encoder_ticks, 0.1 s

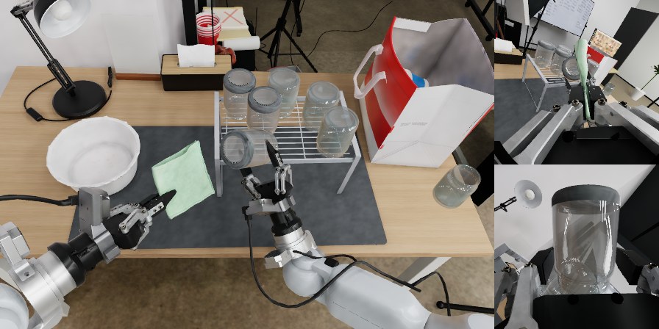R joints -10 55 -55 84 -8 8 61, 634 -48 245, 72 38 58, -19 -70 69, 73. L joints 86 5 -49 -131 -119 2 0, 477 103 325, 70 -70 -16, -56 -67 49, 6. Camera 153 14 857, 58 -6 -81, -5 -100 4
1936,2669,1421,3004,1960,2136,2742,73,3031,2105,1485,553,695,2068,2054,6

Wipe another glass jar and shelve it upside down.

1918,2660,1446,3038,2056,2136,2715,33,3014,2109,1500,556,978,2065,2065,0
